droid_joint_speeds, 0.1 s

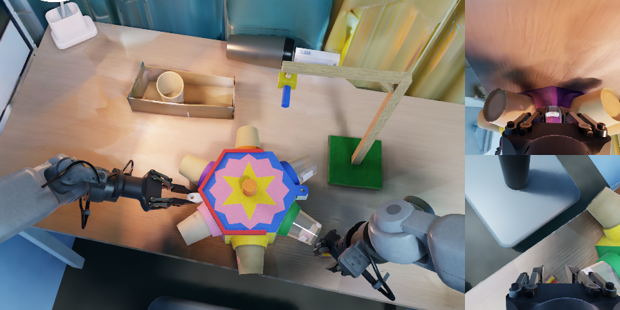R joints 36 39 -108 108 -1 1 -39, 360 -166 70, 0 23 -97, 57 80 18, 38. L joints 12 -37 63 -68 132 25 -43, 454 146 52, 15 -85 -50, 98 18 0, 22. Camera 120 -13 1089, 40 7 -91, 18 -98 0

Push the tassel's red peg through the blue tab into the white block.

[0.09, 0.08, -0.19, 0.26, -0.59, -0.32, -0.01, 0.58, 0.00, 0.00, 0.00, 0.00, 0.00, 0.00, 0.00, 1.00]
